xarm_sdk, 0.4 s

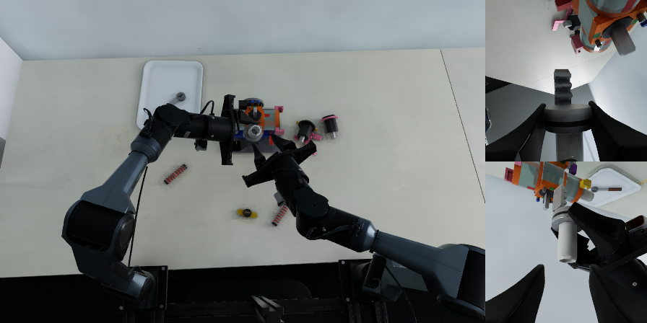R 282 -25 303, 82 36 -44, -44 90 -8, 41. L 341 -1 236, 12 -83 -54, 95 -6 31, 46. Camera -5 42 993, 34 -2 -94, -3 -100 1
right.set_servo_cartesian([281.9, -24.7, 303.4, -169.4, 63.6, -144.6])
right.set_gripper_position(353)
left.set_servo_cartesian([340.7, -1.1, 235.9, 150.5, 51.3, 62.5])
left.set_gripper_position(390)

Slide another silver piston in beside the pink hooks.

right.set_servo_cartesian([309.0, -11.0, 289.7, -167.3, 62.3, -142.0])
right.set_gripper_position(356)
left.set_servo_cartesian([340.7, -1.1, 235.9, 150.3, 51.4, 62.3])
left.set_gripper_position(0)
